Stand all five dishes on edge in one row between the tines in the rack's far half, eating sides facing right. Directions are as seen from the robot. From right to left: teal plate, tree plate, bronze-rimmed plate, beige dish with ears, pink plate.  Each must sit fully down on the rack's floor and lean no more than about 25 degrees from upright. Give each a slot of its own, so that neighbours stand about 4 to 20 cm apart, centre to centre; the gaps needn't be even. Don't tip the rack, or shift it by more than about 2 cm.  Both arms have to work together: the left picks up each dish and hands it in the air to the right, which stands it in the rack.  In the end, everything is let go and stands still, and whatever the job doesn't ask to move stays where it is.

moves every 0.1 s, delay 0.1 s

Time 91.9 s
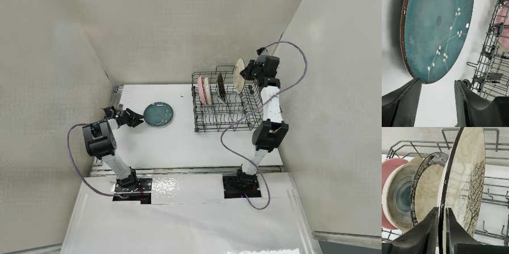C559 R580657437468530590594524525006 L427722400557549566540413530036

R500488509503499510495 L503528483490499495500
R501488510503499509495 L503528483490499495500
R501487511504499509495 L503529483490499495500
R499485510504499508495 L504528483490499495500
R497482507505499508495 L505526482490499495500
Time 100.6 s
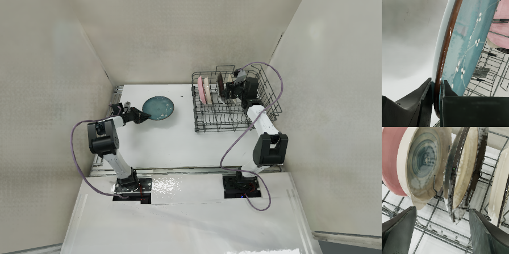C559 R560675420462530587591497541055 L439718403563549561534413535008

R473492478511495492500 L516449495510506510493
R473492479512495492500 L516448495509506510493
R473494479512496492500 L515449494508505511493
R468497474512495491500 L517447493507505512493
R473494478511495492500 L516449494509505510493
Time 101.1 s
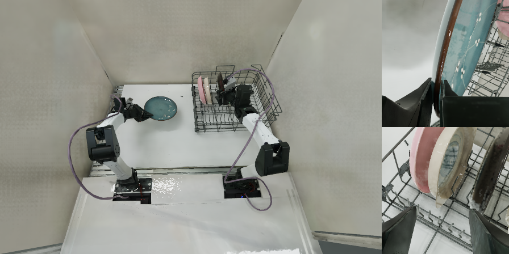C559 R547676411457527586586484548055 L444710398558560555548420537008

R475492480512496493500 L516447493509505510493
R475494480513496492500 L515447493509505511493
R468499476513495492500 L516446491508504512493
R473498480511496493500 L515449494509504509493
R474496482512497493500 L513451494509504508493
